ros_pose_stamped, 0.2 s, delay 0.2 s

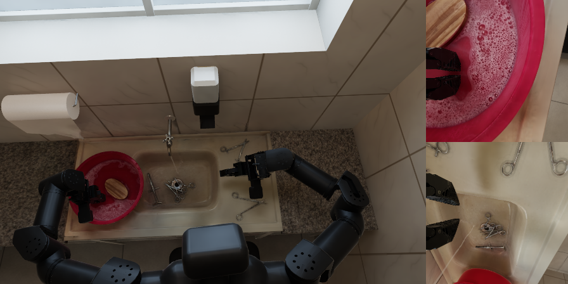R 414 -74 119, 12 56 -82, -14 83 55, 25. L 361 512 25, 0 0 -100, -17 98 0, 2. Camera 70 -10 1346, 38 -2 -92, -8 -100 -1
right_pose: {position: {x: 0.4141, y: -0.0740, z: 0.1191}, orientation: {x: -0.049, y: 0.952, z: 0.291, w: 0.078}}
right_gripper: {position: 0.0249}
left_pose: {position: {x: 0.3612, y: 0.5119, z: 0.0246}, orientation: {x: 0.087, y: -0.996, z: 0.002, w: 0.000}}
left_gripper: {position: 0.0025}

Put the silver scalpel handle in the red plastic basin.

right_pose: {position: {x: 0.4139, y: -0.0738, z: 0.1189}, orientation: {x: -0.049, y: 0.952, z: 0.291, w: 0.077}}
right_gripper: {position: 0.0259}
left_pose: {position: {x: 0.3609, y: 0.5119, z: 0.0224}, orientation: {x: 0.087, y: -0.996, z: 0.002, w: 0.001}}
left_gripper: {position: 0.0000}
